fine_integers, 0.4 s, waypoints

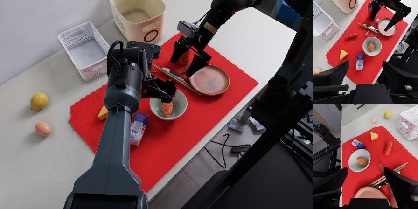R 268 -126 137, -2 77 -64, 91 -26 -33, 98. L 215 66 231, 22 -34 -91, -83 -56 1, 98. Camera -90 299 785, 39 -34 -85, -67 -75 0
26786,-12595,13663,-19647,-12612,-5709,9830,21492,6633,23056,25524,-13597,5358,9841

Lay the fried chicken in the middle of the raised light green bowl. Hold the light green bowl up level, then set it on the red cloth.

done
